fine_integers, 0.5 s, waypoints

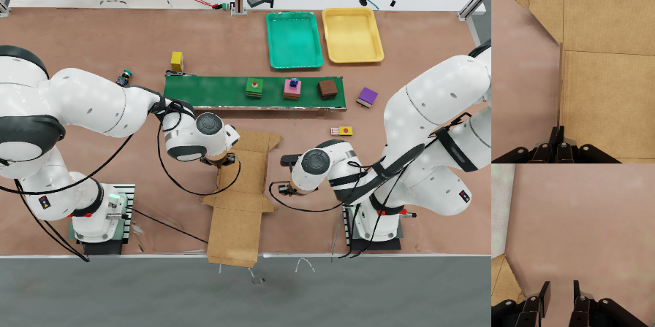R 12 -210 100, 1 -2 -100, 7 -100 2, 30. L 128 73 81, 0 -1 -100, -6 -100 1, 4. Camera -224 -12 1124, 33 -2 -95, -1 -100 1
1195,-20984,10014,31180,1072,183,3007,12807,7345,8104,31341,-961,75,387

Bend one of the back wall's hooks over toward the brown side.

556,-21382,10027,31415,677,23,3009,11410,7757,8104,31399,729,45,4
